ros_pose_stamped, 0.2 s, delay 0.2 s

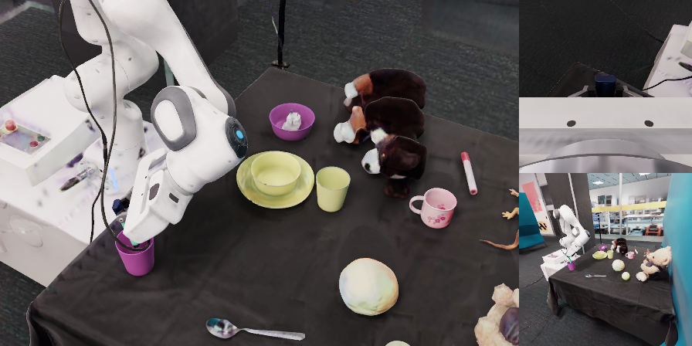R 298 -323 173, -68 -39 -62, -50 87 0, 23. Camera 904 -864 982, -37 64 -68, 87 50 0
pose: {position: {x: 0.2984, y: -0.3227, z: 0.1735}, orientation: {x: 0.230, y: -0.871, z: 0.113, w: 0.419}}
gripper: {position: 0.0233}

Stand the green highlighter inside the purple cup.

pose: {position: {x: 0.3035, y: -0.3234, z: 0.1130}, orientation: {x: 0.237, y: -0.871, z: 0.114, w: 0.416}}
gripper: {position: 0.0000}
